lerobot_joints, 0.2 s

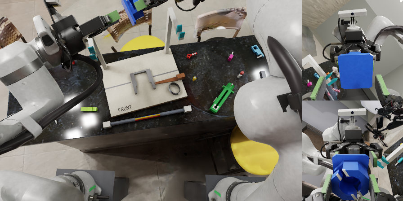R joints 31 23 -25 -93 84 68 -61, 506 65 443, -49 87 -10, 52 21 -83, 55. L joints -11 -24 14 -154 -109 112 83, 484 121 433, 50 -86 8, -53 -23 82, 73. Camera 75 5 917, 32 2 -95, 4 -100 -1
{"right_j1.pos": 30.7, "right_j2.pos": 23.4, "right_j3.pos": -25.0, "right_j4.pos": -93.0, "right_j5.pos": 83.8, "right_j6.pos": 68.5, "right_j7.pos": -60.7, "right_grip.pos": 64, "left_j1.pos": -11.4, "left_j2.pos": -24.2, "left_j3.pos": 14.2, "left_j4.pos": -153.7, "left_j5.pos": -109.4, "left_j6.pos": 112.0, "left_j7.pos": 83.2, "left_grip.pos": 85}

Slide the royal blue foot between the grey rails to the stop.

{"right_j1.pos": 30.6, "right_j2.pos": 23.6, "right_j3.pos": -25.0, "right_j4.pos": -92.7, "right_j5.pos": 83.8, "right_j6.pos": 68.4, "right_j7.pos": -60.7, "right_grip.pos": 17, "left_j1.pos": -11.0, "left_j2.pos": -25.7, "left_j3.pos": 14.8, "left_j4.pos": -155.1, "left_j5.pos": -108.8, "left_j6.pos": 110.7, "left_j7.pos": 82.7, "left_grip.pos": 85}
